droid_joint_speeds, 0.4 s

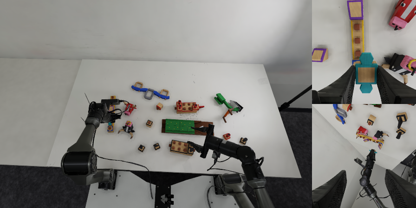R joints 8 42 -34 60 54 74, 169 -113 259, 45 77 -44, -85 23 -47, 60. L joints 4 84 -55 -1 54 0, 292 317 111, 19 3 -98, 8 -100 -2, 30. Camera -81 34 996, 48 3 -88, 4 -100 -1

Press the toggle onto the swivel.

[0.00, 0.00, 0.00, 0.00, 0.00, 0.00, 0.40, 0.13, 0.01, 0.14, -0.01, -0.06, 0.11, 1.00]
